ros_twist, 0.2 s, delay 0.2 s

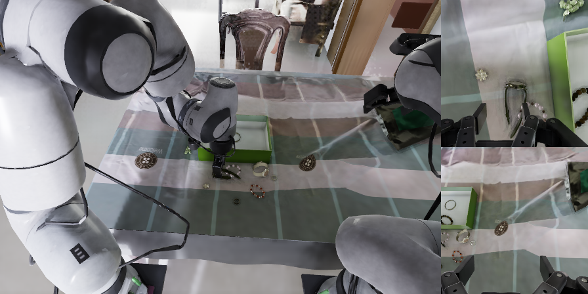R 344 -358 386, 48 2 -88, 2 -100 -2, 88. L 397 43 61, 0 0 -100, 99 -15 0, 53. Camera -214 24 800, 70 2 -72, 6 -100 2

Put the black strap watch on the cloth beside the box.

right_twist: {linear: {x: 0.000, y: 0.000, z: 0.000}, angular: {x: 0.00, y: 0.00, z: 0.00}}
right_gripper: {position: 0.088}
left_twist: {linear: {x: -0.003, y: -0.001, z: -0.034}, angular: {x: 0.02, y: 0.03, z: -0.02}}
left_gripper: {position: 0.023}
